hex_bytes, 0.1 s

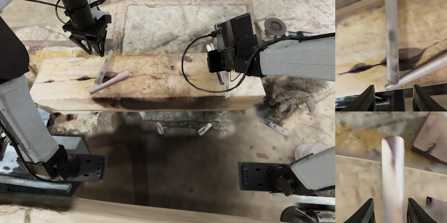R 157 511 336, -12 82 55, 98 0 21, 33. L -243 442 327, -7 96 -27, 97 0 -24, 38. Camera 533, -2 96 27, 100 2 0

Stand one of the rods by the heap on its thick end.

800800800800800800B5E8008008008008008009E6
